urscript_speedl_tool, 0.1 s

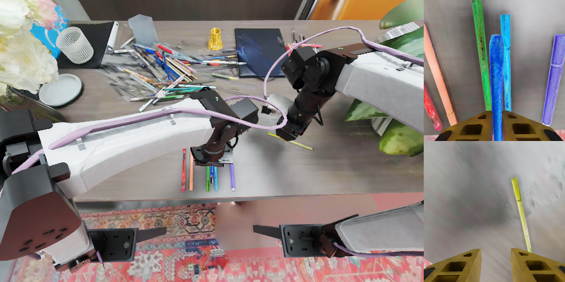R 225 453 241, 2 100 -1, 62 0 79, 23. L 6 488 158, -1 100 -2, 100 1 -2, 6. Camera 553, 1 91 42, 100 -1 0

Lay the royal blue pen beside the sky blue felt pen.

speedl(in_tool([-0.090, 0.077, -0.006, 0.01, -0.03, -0.25]), a=5) # right
rq_move(188) # right
speedl(in_tool([-0.029, 0.077, 0.051, -0.01, -0.01, 0.03]), a=5) # left
rq_move(255) # left
